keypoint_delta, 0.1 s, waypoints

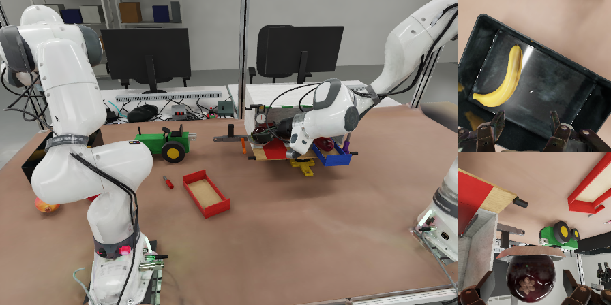R 123 469 890, -63 46 63, -70 2 -71, 84. L -729 534 1053, -1 100 1, 62 1 -78, 59. Camera 723, 0 53 85, 100 -1 0

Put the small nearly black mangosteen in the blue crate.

R499501500472500471528499529 L499500500505500497499500503
